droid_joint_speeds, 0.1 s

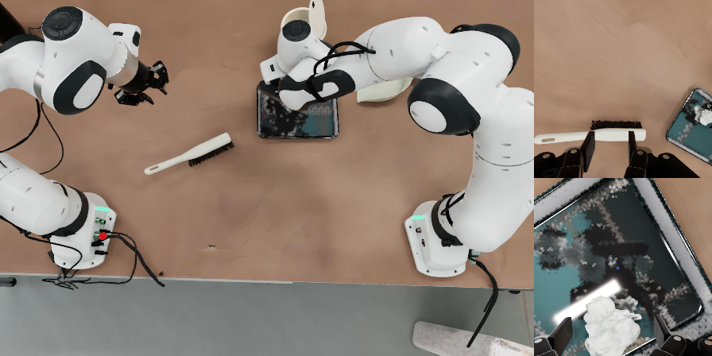R joints 46 33 1 -115 -2 147 -103, 408 -83 18, 0 0 -100, 47 88 0, 86. L joints -33 -41 -12 -161 -15 131 -66, 272 269 280, 13 -19 -97, 55 -81 23, 39. Camera -190 -8 1175, 27 -1 -96, 2 -100 1

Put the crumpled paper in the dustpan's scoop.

[0.00, 0.00, 0.00, 0.00, 0.00, 0.00, 0.00, 0.49, 0.00, 0.00, 0.00, 0.00, 0.00, 0.00, 0.00, 0.61]
